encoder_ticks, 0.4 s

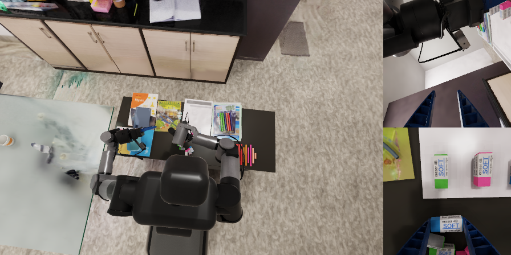R joints -67 -19 70 -83 -50 85 -11, 349 22 40, 14 -2 -99, 0 -100 2, 43. L joints -4 41 4 -79 136 77 -56, 368 208 219, 37 -93 1, 36 13 -92, 29. Camera 63 -47 1266, 30 2 -95, 10 -100 1
1289,1831,2848,1101,1476,3016,1917,43,2003,2513,2090,1149,3591,2924,1413,29

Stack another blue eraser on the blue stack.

1243,1669,2846,1066,1307,2923,1319,33,2003,2513,2090,1149,3591,2924,1413,30
